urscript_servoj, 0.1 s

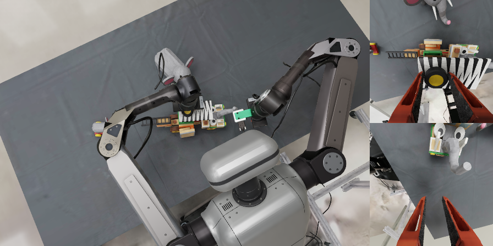R joints 51 133 -23 3 -89 37, 243 -209 230, 9 0 -100, 95 -30 8, 31. L joints -50 173 -77 -8 88 -72, 381 1 247, 0 0 -100, -41 -91 0, 44. Camera 151 139 1281, 18 -10 -98, -49 -87 0
servoj([0.8871, 2.3266, -0.4066, 0.0452, -1.5498, 0.6513]) # right
rq_move(176) # right
servoj([-0.8770, 3.0186, -1.3387, -0.1322, 1.5427, -1.2607]) # left
rq_move(142) # left

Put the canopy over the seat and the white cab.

rq_move(178) # right
servoj([-0.8724, 3.0079, -1.3258, -0.1192, 1.5346, -1.2635]) # left
rq_move(175) # left
